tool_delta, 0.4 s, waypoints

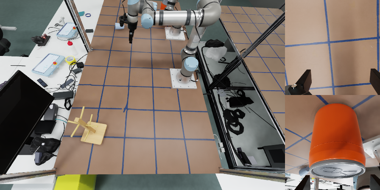R 460 749 1942, -48 67 -56, 76 1 -65, 88. L -62 693 916, -9 100 1, 8 0 100, 89. Camera 1010, 4 88 48, 100 -5 0

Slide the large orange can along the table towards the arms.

R624500631500500500500
